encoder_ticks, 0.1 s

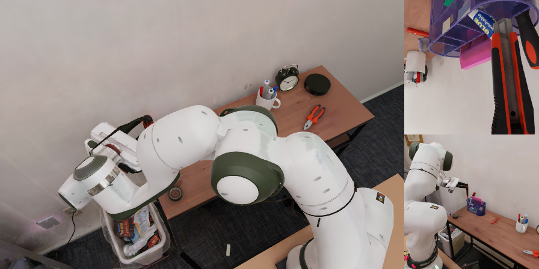R joints 29 44 23 -91 -86 76 5, 597 267 251, 49 -84 -22, 87 50 4, 38. Camera 41 357 1031, 47 -25 -85, -47 -88 0
2379,2552,2310,1010,1074,2911,2101,38

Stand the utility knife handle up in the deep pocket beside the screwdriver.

2380,2552,2309,1009,1075,2910,2102,0
